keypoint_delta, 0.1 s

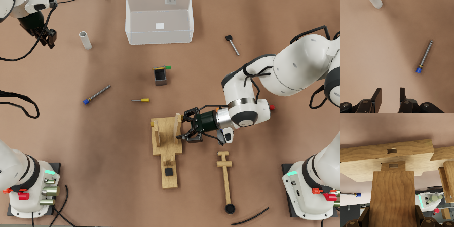R 18 1050 416, -89 45 -7, 4 -7 -100, 66. L -458 823 667, 1 100 0, 91 -1 -42, 30. Camera 1154, -1 91 42, 100 1 0

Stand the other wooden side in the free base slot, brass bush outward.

R494506495500494463499505542 L500500500496500502504500498
